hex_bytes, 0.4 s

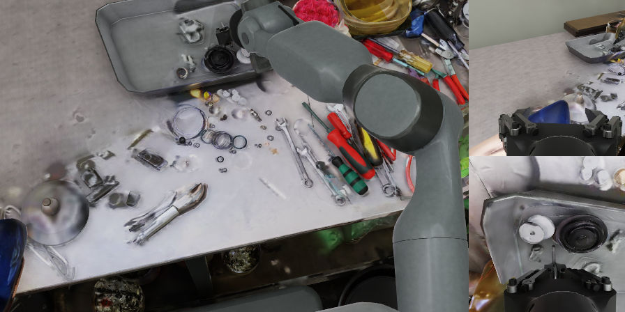R -16 1132 714, -23 83 50, -91 -1 -41, 5. L -477 913 112, 13 56 82, 99 2 -17, 89. Camera 1166, 0 94 35, 100 0 0

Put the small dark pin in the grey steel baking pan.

7FF8067FD800800800807800800800800800800000
